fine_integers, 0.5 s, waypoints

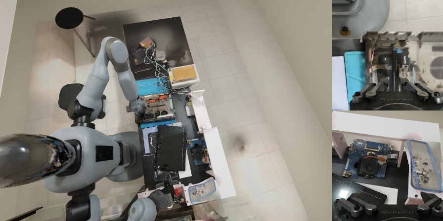R 428 -217 305, 58 9 -81, 16 -99 1, 102. L 249 286 22, 3 1 -100, 1 100 1, 20. Camera 383 -48 1165, 4 29 -96, 99 -16 0
42842,-21661,30508,-29408,-2454,-9456,10180,24905,28583,2240,101,31068,80,2014

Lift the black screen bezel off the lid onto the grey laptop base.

42563,-20952,29701,-29380,-2938,-9185,6248,25096,28586,3230,104,30988,66,2492
